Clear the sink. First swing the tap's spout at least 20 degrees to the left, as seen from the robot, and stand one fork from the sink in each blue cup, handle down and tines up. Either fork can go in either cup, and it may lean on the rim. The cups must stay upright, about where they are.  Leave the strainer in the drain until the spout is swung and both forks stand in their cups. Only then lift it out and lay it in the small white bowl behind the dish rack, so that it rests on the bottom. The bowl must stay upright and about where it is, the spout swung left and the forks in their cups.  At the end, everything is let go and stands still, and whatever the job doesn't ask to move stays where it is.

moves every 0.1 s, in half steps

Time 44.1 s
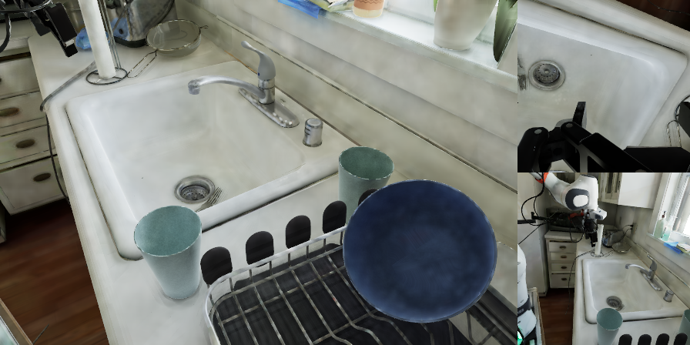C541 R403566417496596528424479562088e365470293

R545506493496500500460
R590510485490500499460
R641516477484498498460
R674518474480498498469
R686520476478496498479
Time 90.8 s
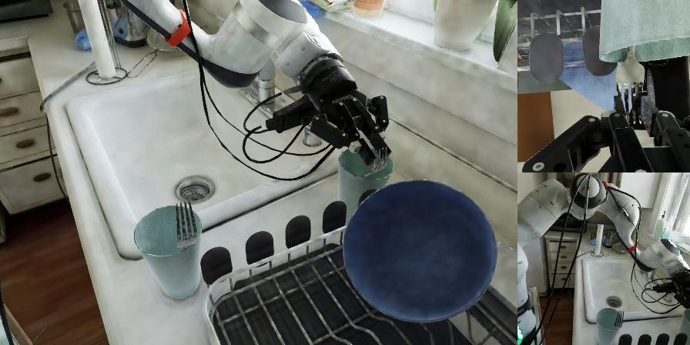C541 R543581349539533414592490538023e418506363

R519496506497498494490
R520496504497498494490
R516496502
R512498499
R506498499
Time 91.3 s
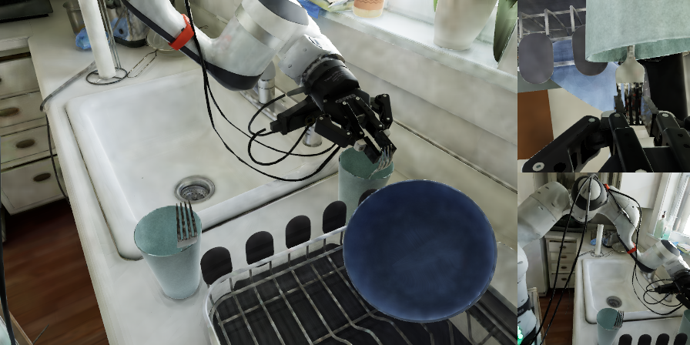C541 R545581350540530414591488539023e419508364

hold
hold
hold
hold
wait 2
R498500500500500502523
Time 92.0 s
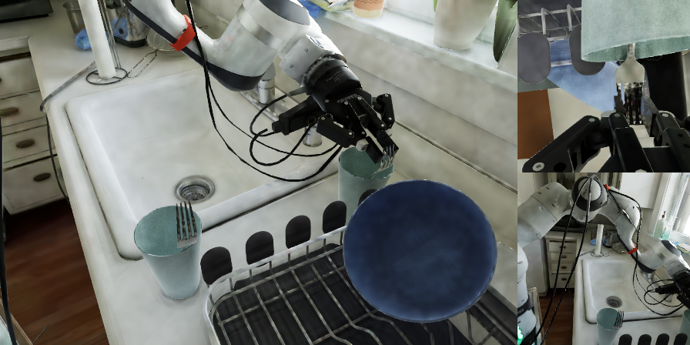C541 R546581350541530414591488539023e419508364

R498500500500500502523
R498500500500500502523
R498500500500500502516
R498500500500500502507
hold
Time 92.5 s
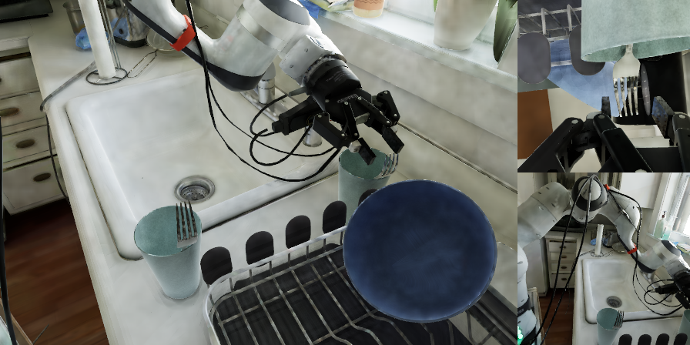C541 R546581350541530414591488539045e419508364

hold
R485486527500500502481
R472470553500500502481
R449462587501496506484
R426458611503492512493
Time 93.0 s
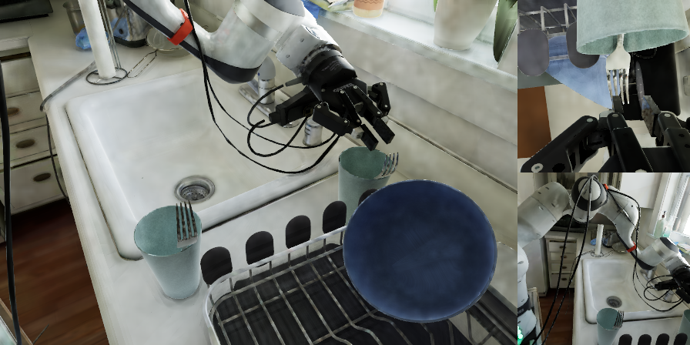C541 R544578357543530415590488541026e417507365

R395480622509480529500
R371504619515470544500
R352528609520460556500
R341542598523454565500
R335552591525450569500
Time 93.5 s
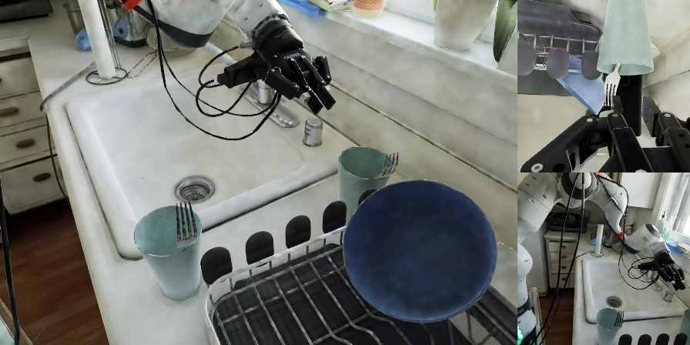C541 R525579382551547428580507560026e406496362

R334556587527448571500
R332558587527446571500
R332558587525446571500
R334564587525444569500
R338570587523444569500
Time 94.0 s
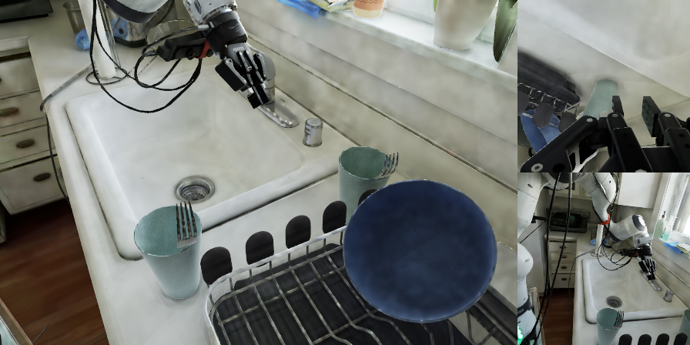C541 R498589402545576454547524585026e399484351

R346586582523446567500
R357600577521450565500
R372618569520454560500
R383632564518456556500
R400650556517460550500
